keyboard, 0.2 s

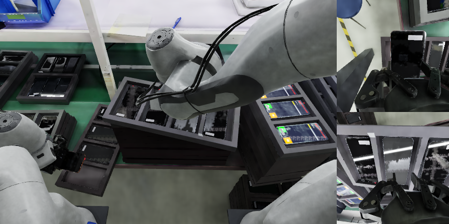R 56 599 506, 22 95 23, -95 16 26, 45. L -431 810 391, 1 99 16, 21 -16 97, 78. Camera 991, 0 79 62, 100 0 0

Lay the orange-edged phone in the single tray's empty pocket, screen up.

R> a1 r2 w6 k2 j1 L> d10 f21 s4 i1 x41
